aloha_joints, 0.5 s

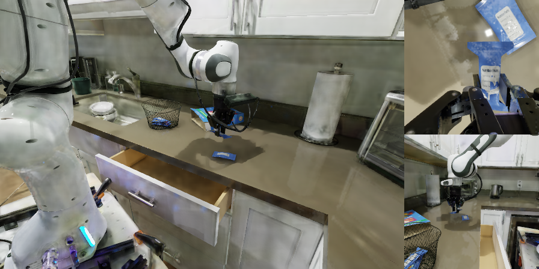R joints -20 12 18 -124 -4 134 -83, 558 -23 72, -1 1 -100, -100 9 1, 27. Camera -19 -499 430, 63 64 -44, 72 -70 2
[-0.357, 0.212, 0.318, -2.156, -0.066, 2.342, -1.453, 0.30]

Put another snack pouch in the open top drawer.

[-0.188, -0.021, 0.376, -2.506, -0.280, 2.551, -0.501, 0.00]
